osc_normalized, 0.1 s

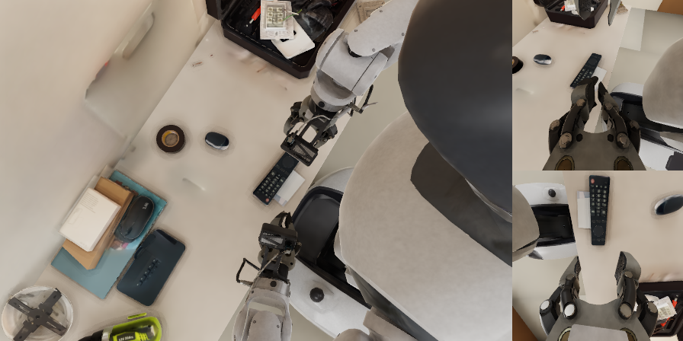R 224 -85 121, 3 37 -93, 100 -7 0, 65. L 166 89 102, 28 -88 -38, -95 -31 0, 0. Camera 202 155 954, 9 -14 -99, -85 -52 0

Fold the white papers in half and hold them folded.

done
